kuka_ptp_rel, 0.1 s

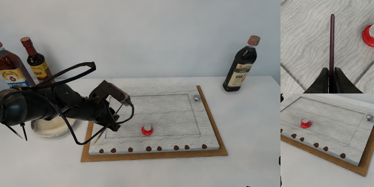R joints 29 0 -16 -1 46 0, 126 -222 199, 77 45 -45, 51 -86 0, 99. L joints -22 95 -51 -45 22 61, 346 102 99, 41 -40 -82, -71 -70 -1, 4. Camera 17 15 540, 70 1 -72, -1 -100 -2

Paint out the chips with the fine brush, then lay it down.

R: GRIP(99.8)
L: PTP_REL {A1 -2.16, A2 1.22, A3 -2.56, A4 5.16, A5 -0.74, A6 -8.08}
L: GRIP(0.0)
